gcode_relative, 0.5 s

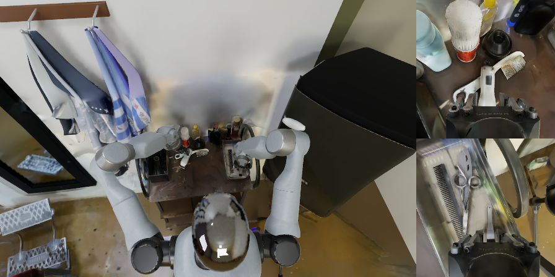R 490 -199 15, 11 -8 -99, -35 -94 4, 25. L 596 132 67, 21 -23 -95, -43 -89 13, 43. Camera -140 37 1277, 57 -3 -82, -6 -100 0

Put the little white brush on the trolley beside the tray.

T1 G91 G1 X2.3 Y1.0 Z3.1 A0.1 B-0.1 C-0.1 S0.0
T2 G91 G1 X0.0 Y0.0 Z0.0 A0.0 B0.0 C0.0 S41.8
